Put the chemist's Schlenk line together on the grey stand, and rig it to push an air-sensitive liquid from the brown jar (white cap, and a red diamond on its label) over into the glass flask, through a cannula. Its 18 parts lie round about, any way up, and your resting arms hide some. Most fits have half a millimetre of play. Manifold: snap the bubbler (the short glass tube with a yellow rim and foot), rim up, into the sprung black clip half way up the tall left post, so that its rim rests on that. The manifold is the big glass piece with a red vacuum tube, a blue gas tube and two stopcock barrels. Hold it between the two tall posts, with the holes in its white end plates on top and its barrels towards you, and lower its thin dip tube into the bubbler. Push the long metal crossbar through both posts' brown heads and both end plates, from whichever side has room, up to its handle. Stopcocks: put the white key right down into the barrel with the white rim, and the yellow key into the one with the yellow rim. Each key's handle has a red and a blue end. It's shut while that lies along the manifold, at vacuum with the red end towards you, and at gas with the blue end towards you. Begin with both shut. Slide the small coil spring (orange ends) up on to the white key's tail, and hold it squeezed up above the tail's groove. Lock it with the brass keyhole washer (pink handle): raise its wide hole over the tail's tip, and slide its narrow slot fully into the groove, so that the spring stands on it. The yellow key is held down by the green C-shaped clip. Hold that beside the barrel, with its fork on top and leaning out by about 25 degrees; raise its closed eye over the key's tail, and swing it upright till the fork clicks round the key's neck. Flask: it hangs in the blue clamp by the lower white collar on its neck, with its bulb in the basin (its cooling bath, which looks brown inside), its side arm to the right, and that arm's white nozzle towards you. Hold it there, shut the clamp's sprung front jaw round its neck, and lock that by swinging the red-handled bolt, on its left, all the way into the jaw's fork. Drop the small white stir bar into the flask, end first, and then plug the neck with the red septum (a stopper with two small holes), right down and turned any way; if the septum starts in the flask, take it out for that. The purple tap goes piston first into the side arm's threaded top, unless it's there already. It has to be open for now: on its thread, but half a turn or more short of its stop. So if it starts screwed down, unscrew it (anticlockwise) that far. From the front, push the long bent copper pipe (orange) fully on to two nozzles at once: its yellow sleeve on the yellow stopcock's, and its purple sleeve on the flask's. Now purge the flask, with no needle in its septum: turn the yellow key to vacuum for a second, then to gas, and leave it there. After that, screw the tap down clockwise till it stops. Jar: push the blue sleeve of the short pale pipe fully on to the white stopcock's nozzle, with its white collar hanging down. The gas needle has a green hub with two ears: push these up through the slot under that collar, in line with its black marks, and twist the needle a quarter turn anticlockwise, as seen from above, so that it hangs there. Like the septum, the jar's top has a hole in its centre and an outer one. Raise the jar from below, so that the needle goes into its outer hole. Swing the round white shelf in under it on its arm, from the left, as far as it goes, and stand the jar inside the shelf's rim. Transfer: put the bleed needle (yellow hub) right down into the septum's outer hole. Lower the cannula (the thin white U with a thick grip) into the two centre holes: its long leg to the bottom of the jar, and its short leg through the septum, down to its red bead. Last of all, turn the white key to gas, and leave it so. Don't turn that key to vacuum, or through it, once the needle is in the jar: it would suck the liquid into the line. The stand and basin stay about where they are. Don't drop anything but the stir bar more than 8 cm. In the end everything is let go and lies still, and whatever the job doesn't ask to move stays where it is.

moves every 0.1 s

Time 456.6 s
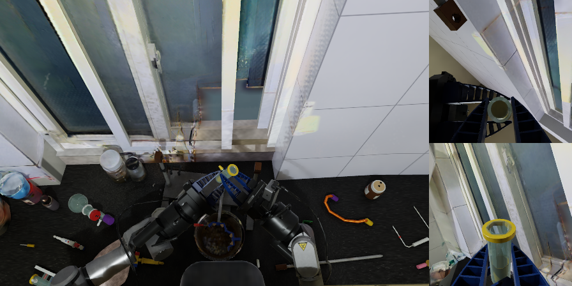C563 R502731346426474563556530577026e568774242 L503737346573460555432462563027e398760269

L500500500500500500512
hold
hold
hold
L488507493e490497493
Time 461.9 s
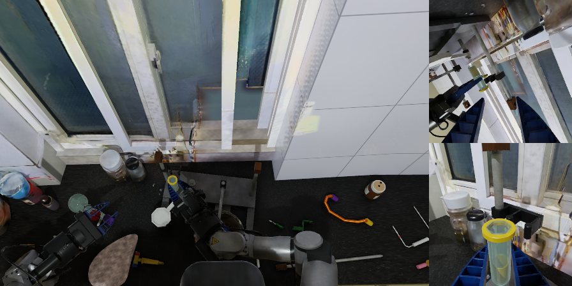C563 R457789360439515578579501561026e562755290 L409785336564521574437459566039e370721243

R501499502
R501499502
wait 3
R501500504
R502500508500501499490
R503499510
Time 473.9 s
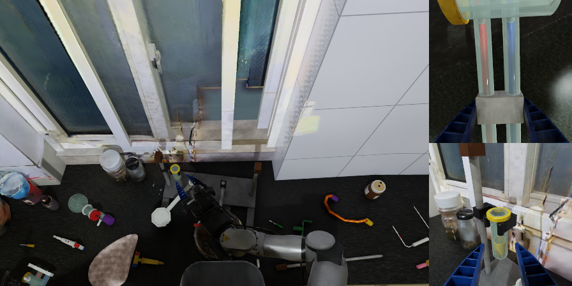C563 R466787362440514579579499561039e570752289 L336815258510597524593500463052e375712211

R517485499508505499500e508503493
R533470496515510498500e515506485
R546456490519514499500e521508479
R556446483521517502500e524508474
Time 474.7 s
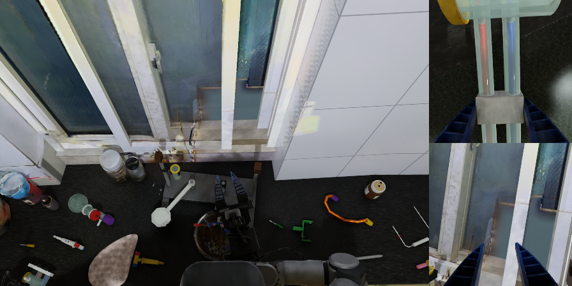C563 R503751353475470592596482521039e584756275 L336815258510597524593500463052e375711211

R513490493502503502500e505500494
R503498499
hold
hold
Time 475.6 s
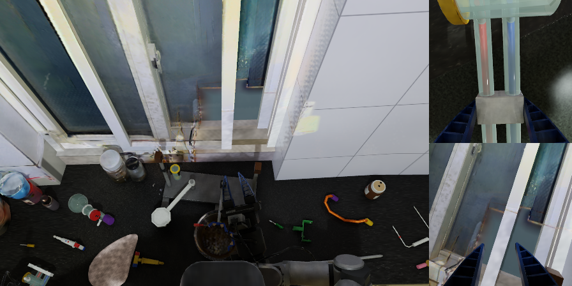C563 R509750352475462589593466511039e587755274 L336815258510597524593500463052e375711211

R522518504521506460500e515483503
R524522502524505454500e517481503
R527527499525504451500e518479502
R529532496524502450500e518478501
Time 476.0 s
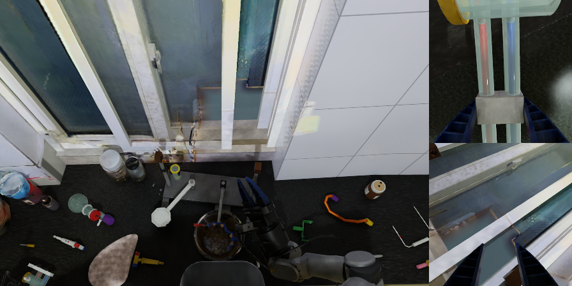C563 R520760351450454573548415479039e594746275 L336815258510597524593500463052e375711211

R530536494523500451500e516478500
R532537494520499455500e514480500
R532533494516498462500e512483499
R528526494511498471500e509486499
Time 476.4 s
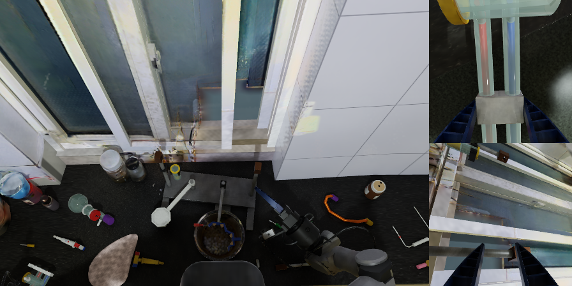C563 R532774348425472560495412453039e600739275 L336815258510597524593500463052e375711211

R519516497507499483500e505492500
R507506500503499493500e501498501
hold
hold
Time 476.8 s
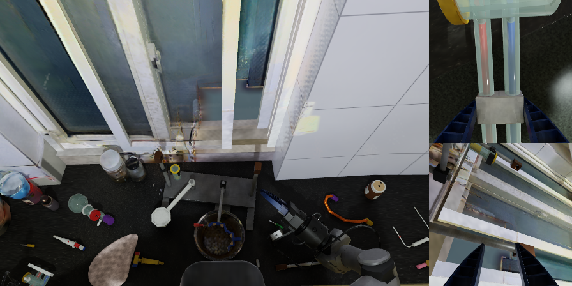C563 R535776348422477558487415449039e601737275 L336815258510597524593500463052e376712211

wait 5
L505498514505500499490e502504496
L520488552519499496490e505515489
L537466597536499494490e511529480
L544433623548498493490e517542477
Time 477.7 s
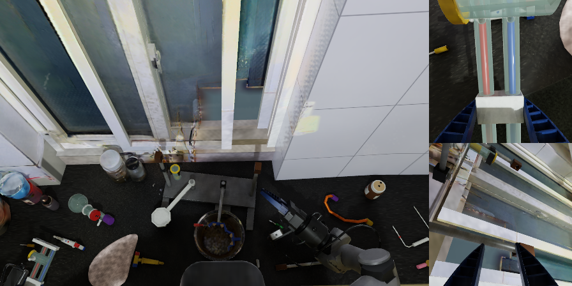C563 R535776348422477558487415449039e601737275 L344810279513587548593505465052e378717207

L542398620554496492490e522551480
L534375596555495493490e526554485
L524372562549494495490e528551491
L515392532538494497490e525542496
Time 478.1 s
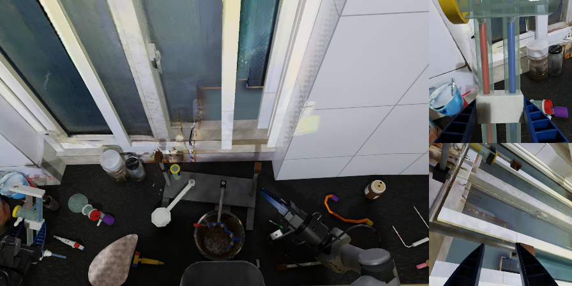C563 R535776348422477558487415449039e601737275 L357758320512524596596521483052e389739200

L507431512524496499490e517527499
L502472503510498499490e507511500
L500493500
L500498500
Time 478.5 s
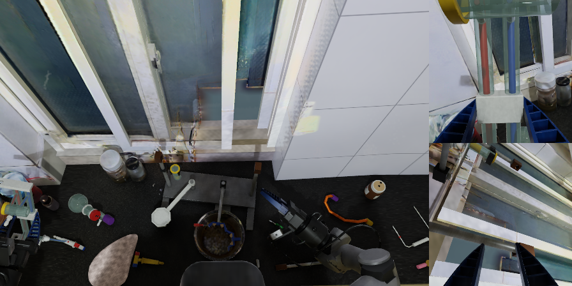C563 R535776348422477558487415449039e601737275 L359747322509510599597523489052e392744200

hold
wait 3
L506490502504501498490e503505501
L522466503513502492490e512518503
L542436499523505485490e525534506
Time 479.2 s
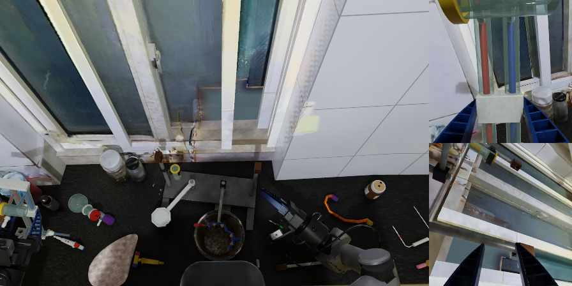C563 R535776348422477558487415449039e601737275 L365737322511496599598516490052e397750201

L555413489531508480490e536546512
L559403475536510479490e545549520
L557406461536511480490e549546525
L549419454532511483490e547538527
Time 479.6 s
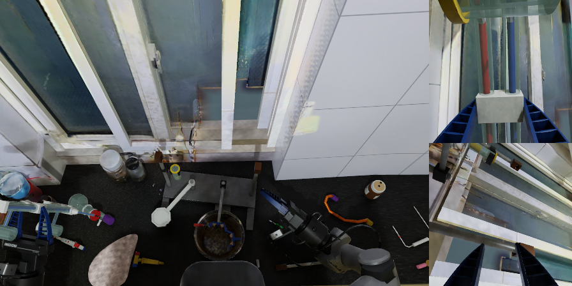C563 R535776348422477558487415449039e601737275 L386703314516450585598497480052e412767208

L538439457525509488490e540527524
L523465471515505493490e526515516
L509487488506502497490e511506506
L502498498
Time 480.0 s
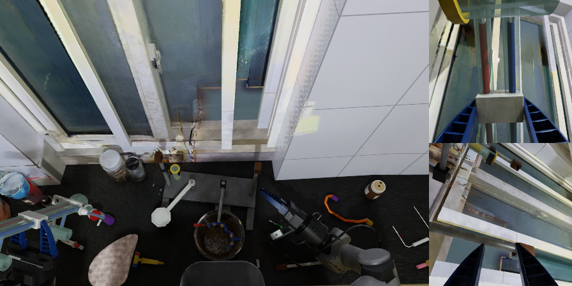C563 R535776348422477558487415449039e601737275 L397686302516429568595493470052e423774215

hold
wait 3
L501500502e499500500
L501499505e498500503
L501497509502499499490e496501507
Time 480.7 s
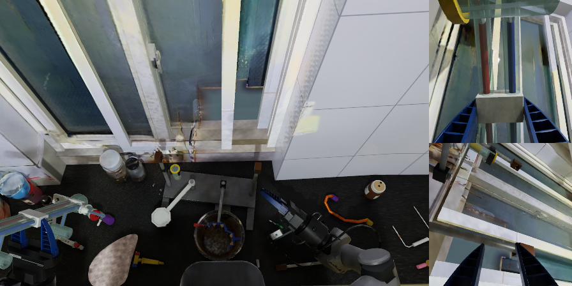C563 R535776348422477558487415449039e601737275 L397686303515428568595493471052e422774216

L501496514504499499490e495502511
L504495519504500498490e493503515
L506495524504499498490e492503518
L509496529503499498490e492503521
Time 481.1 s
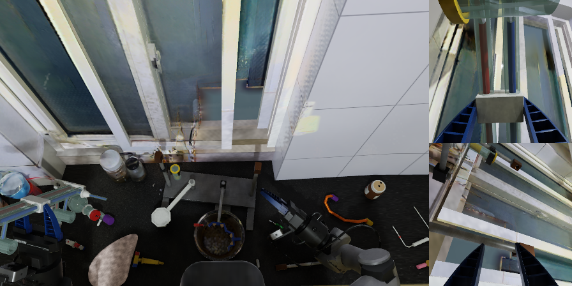C563 R535776348422477558487415449039e601737275 L397684312512424564596492474052e419776223

L513496534503499498490e491503525
L519496538502498499490e491502527
L527498542500499500490e491501529
L534500545498499502490e491500531
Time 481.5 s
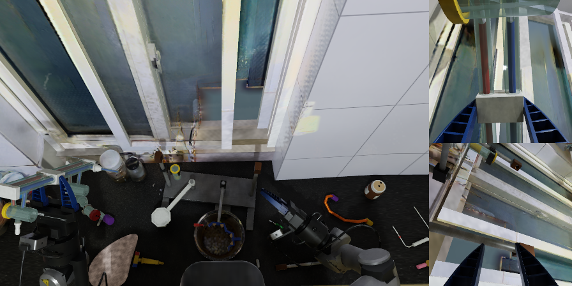C563 R535776348422477558487415449039e601737275 L403683326508423563597492478052e416776232

L542502547497498504490e491498532
L551503546496498506490e492497533
L560507545494499508490e493495534
L567510541493498513490e493493534
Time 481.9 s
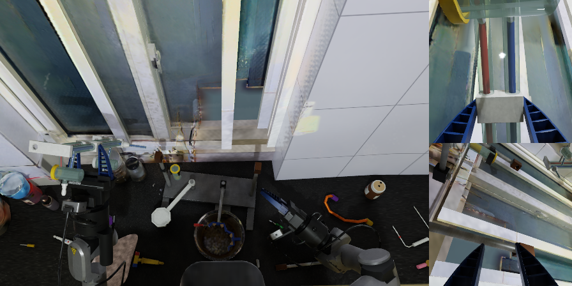C563 R535776348422477558487415449039e601737275 L424686349511430571599500484052e412775247

L573515537493498516490e492491533
L577520532492498519490e494490533
L578525526493496522490e495489532
L578530519494497524490e495488531
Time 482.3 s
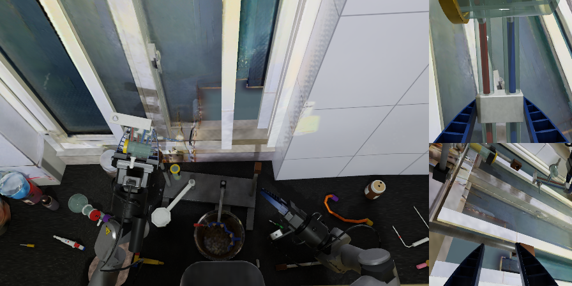C563 R535776348422477558487415449039e601737275 L454696363524445580596527489052e409771260

L575536513495496528490e496487529
L568540508495496530490e496486527
L561544504496496531490e496485525
L552546500498496532490e496484523
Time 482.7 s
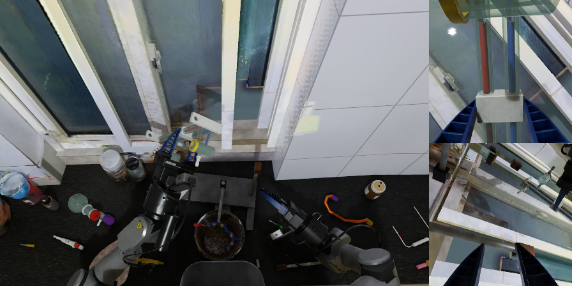C563 R535776348422477558487415449039e601737275 L480714368537467587576565492052e407765270

L542547497500496532490e496484521
L532546496501496531490e496485519
L523544497502495531490e497485517
L516540497503496529490e497486515
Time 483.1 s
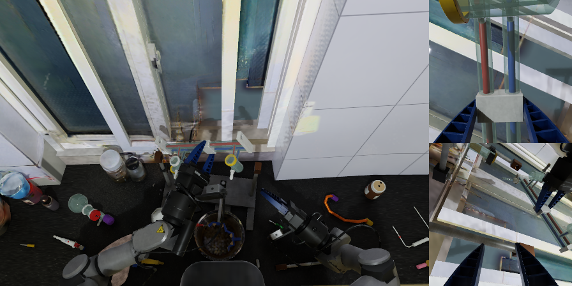C563 R535776348422477558487415449039e601737275 L491732368541485590544589495052e406760277

L509536497503496526490e497487513
L503532497503496523490e497488511
L500525498503497520490e497490509
L498519499503498516490e498492507
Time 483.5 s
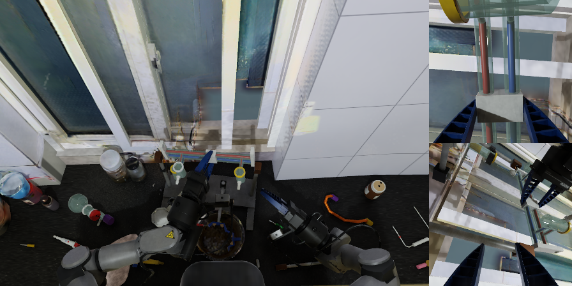C563 R535776348422477558487415449039e601737275 L493748366539498592509600498052e404755281

L497512500503498511490e498494505
L498506501502499507490e499496503
L499500501502500503490e500498501
L499498501
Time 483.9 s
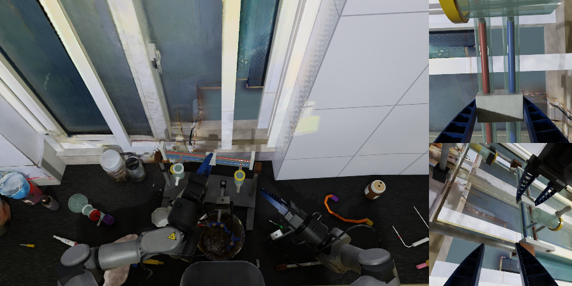C563 R535776348422477558487415449039e601737275 L492751366538500592500600499052e404754282

L500498500
L500498500
L499498501
L499498501
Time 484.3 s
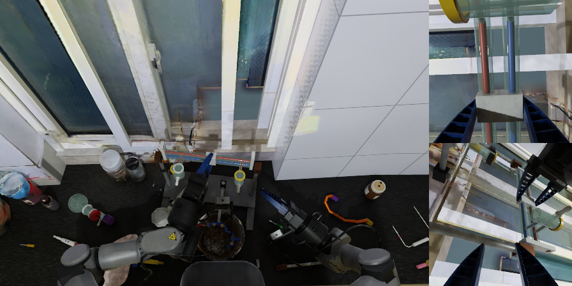C563 R535776348422477558487415449039e601737275 L492750366538500592500600500052e404754282

hold
hold
L499504499
L498510498
L499509498
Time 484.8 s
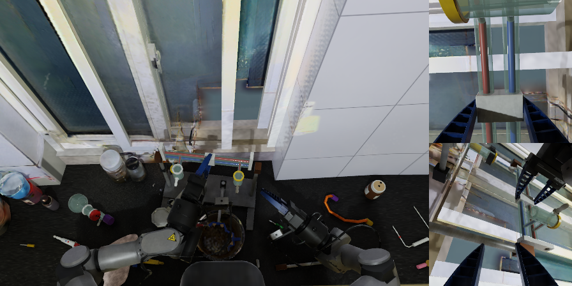C563 R535776348422477558487415449039e601737275 L492752366538499593500600501052e403754281

L501509498
L502510499
L502513499
L502511499
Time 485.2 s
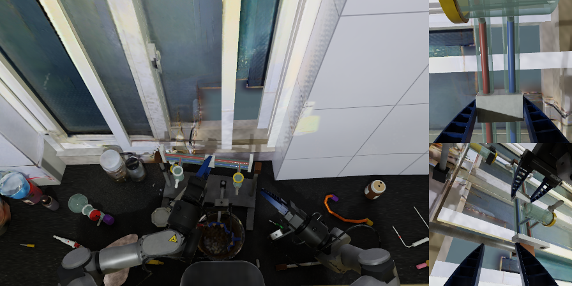C563 R535776348422477558487415449039e601737275 L491756366538499593500600501052e404756280

L502510498
L502509498
L502509499
L501508499
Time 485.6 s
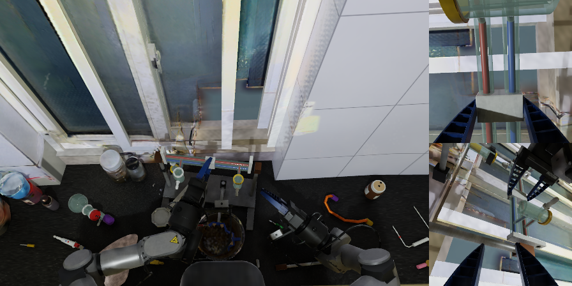C563 R535776348422477558487415449039e601737275 L492759366538499593500600501052e404757279

L501507499
L502506499
L502506498
L502506498
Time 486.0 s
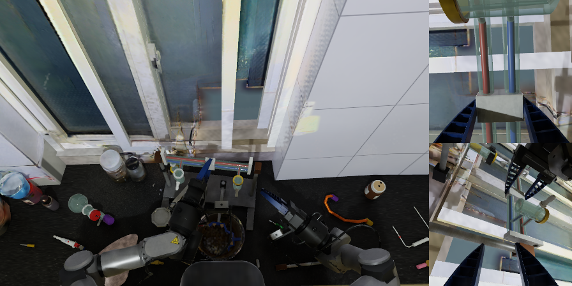C563 R535776348422477558487415449039e601737275 L491761366538499593500600501052e404758278

L502506499
L502505499
L502505498
L502505498
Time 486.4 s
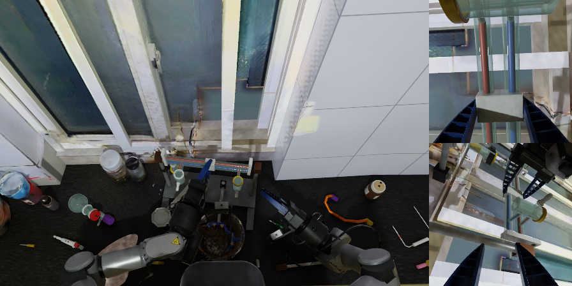C563 R535776348422477558487415449039e601737275 L492762366538499593500600501052e405759278

L502505499
L501505499
L501505499
L502506499
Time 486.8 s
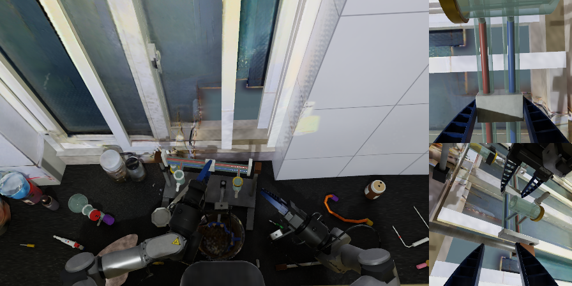C563 R535776348422477558487415449039e601737275 L491764366538499593500600501052e405759277

L502505498
L502504498
L502502499
L502501499
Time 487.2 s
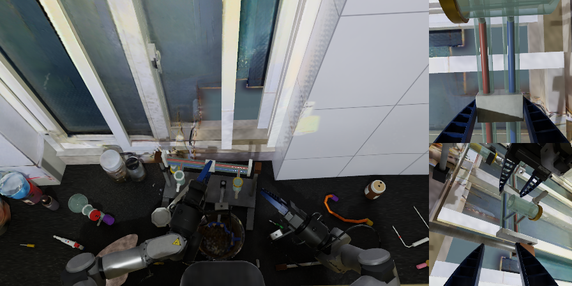C563 R535776348422477558487415449039e601737275 L492765366538499593500600501052e405759277

L502501499
L502501499
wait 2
L500502499
L500503500
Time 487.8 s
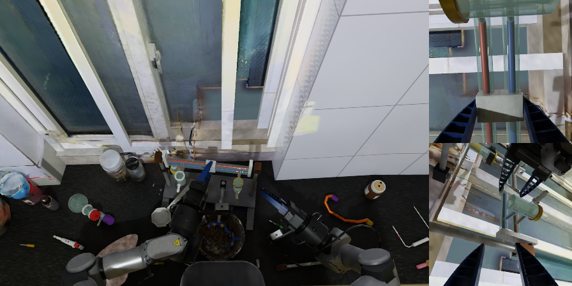C563 R535776348422477558487415449039e601737275 L492765366538500592500600500052e405760277

L500504500
L500504500
L500505499
L500504499
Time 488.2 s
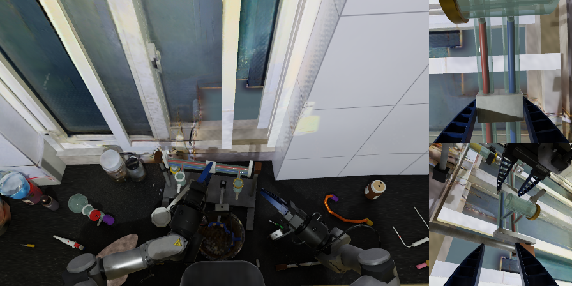C563 R535776348422477558487415449039e601737275 L492766366538499592500600501052e405760276

L500504500
L500504500
L500505500
L499506500
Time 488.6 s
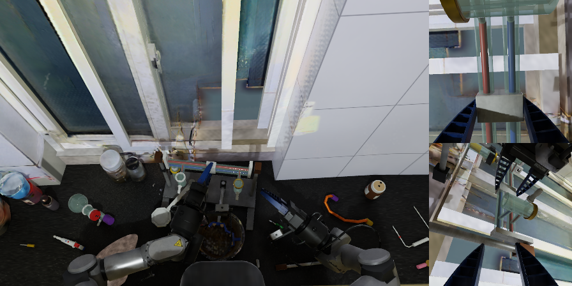C563 R535776348422477558487415449039e601737275 L492768366538499592500600501052e406761276

L499504500
hold
hold
hold
R500501501500500499500e501498500
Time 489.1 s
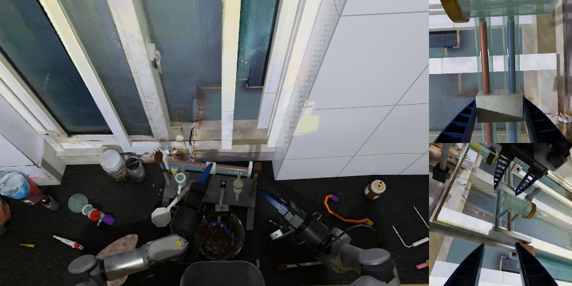C563 R535776348422477558487415449039e601737275 L492769366538500592500600500052e406761276

R501503504500501494500e504492501
R502506507500502487500e508483501
R505508509501502481500e511475500
R508509509501502477500e512470499
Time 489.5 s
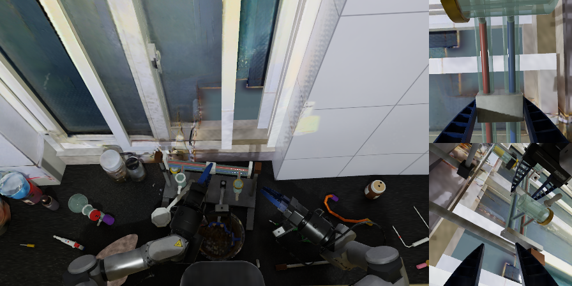C563 R536780351420494560466421448039e604729275 L492769366538500592500600500052e406761276

R511510507501502473500e513465497
R515511504502502471500e513462494
R520510500502501471500e512461491
R522510495500500471500e510462488
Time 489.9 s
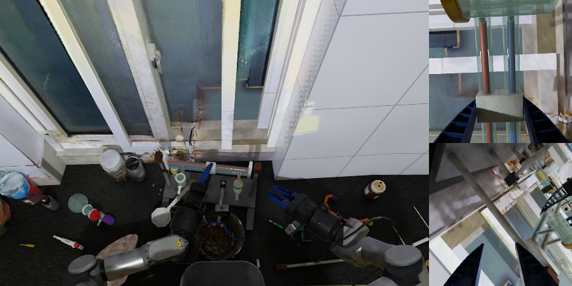C563 R544786353426526563435445447039e609715272 L492769366538500592500600500052e406761276

R524508491500500472500e509463484
R523506487500499475500e507467483
R522505484499498478500e506472482
R518503485499498482500e504478483
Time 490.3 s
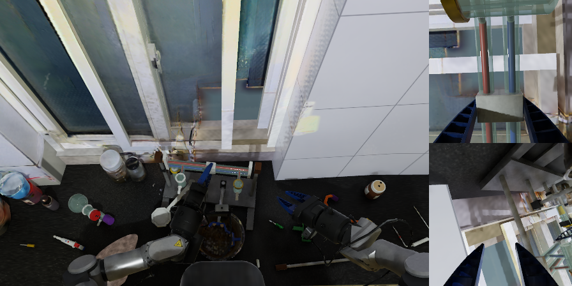C563 R554789348439550562421472445039e613702266 L492769366538500592500600500052e406761276

R513502488499499487500e503484487
R507501492499499493500e501490492
R501500496e500496497
hold
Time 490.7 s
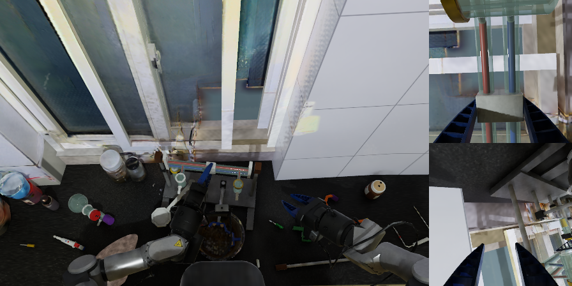C563 R557790346444556561420480444039e613698263 L492769366538500592500600500052e406761276

hold
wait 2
R498502499e500500500
R494506497498499498500e500501502
R487513492495497496500e499502505
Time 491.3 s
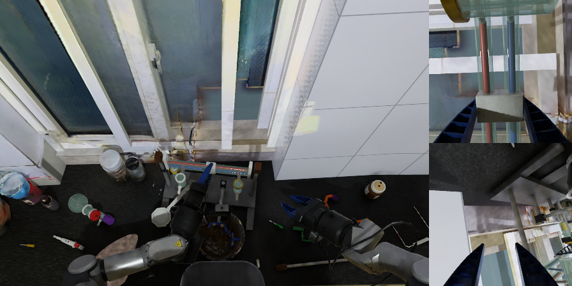C563 R556792344445559559419481444039e613699264 L492769366538500592500600500052e406761276

R480517490494494495500e498504509
R475521487494492494500e497506512
R471524482492491493500e496507515
R469526476491490491500e494507517
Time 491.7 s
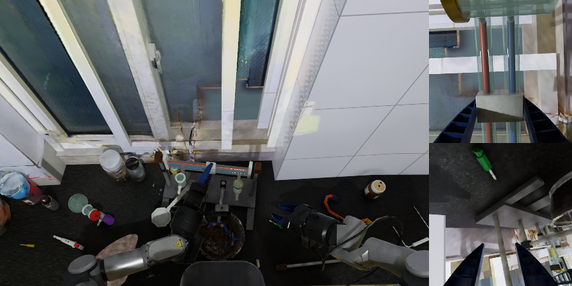C563 R547802337447571546424484437039e611701269 L492769366538500592500600500052e406761276

R469527472491488490500e493507518
R469526467490486489500e491507521
R472524465490484487500e489506523
R476522462491482485500e488506523
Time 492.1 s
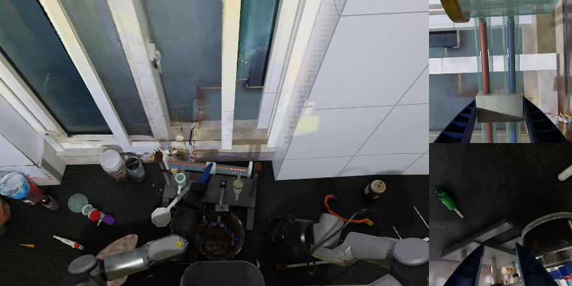C563 R539812325453584528434487426039e608703275 L492769366538500592500600500052e406761276

R481520460491481484500e487507523
R488516460492480483500e486506522
R493511462494479483500e485505522
R499506465495479483500e485504521
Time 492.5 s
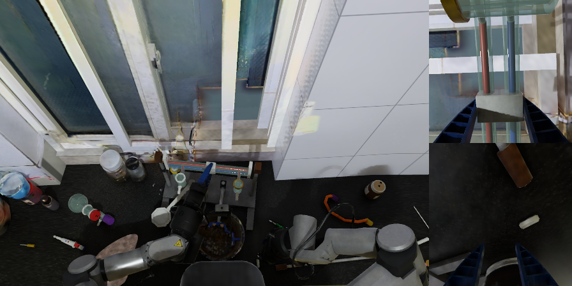C563 R536820308473596507454494411039e603706284 L492769366538500592500600500052e406761276

R505503467495479483500e484503520
R509500472496480483500e483503519
R512497478498480483500e483502518
R513494483499481485500e484501516
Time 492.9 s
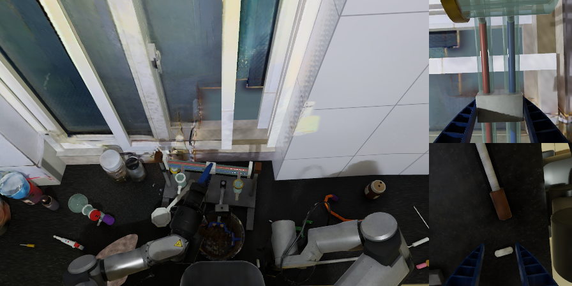C563 R541820296499600498481498402039e596707292 L492769366538500592500600500052e406761276

R514492488499483486500e485501514
R515491492500485487500e486501512
R511490495500487489500e488500511
R509491497500489491500e489500509
